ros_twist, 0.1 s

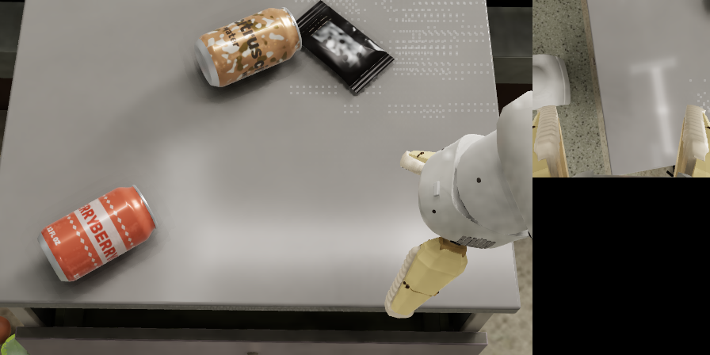R 468 -170 129, 11 38 -92, 99 -16 5, 134. Camera 163 -42 913, 42 0 -91, 0 -100 0

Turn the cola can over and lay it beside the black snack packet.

twist: {linear: {x: 0.067, y: 0.126, z: -0.031}, angular: {x: 0.32, y: 0.10, z: 0.35}}
gripper: {position: 0.134}
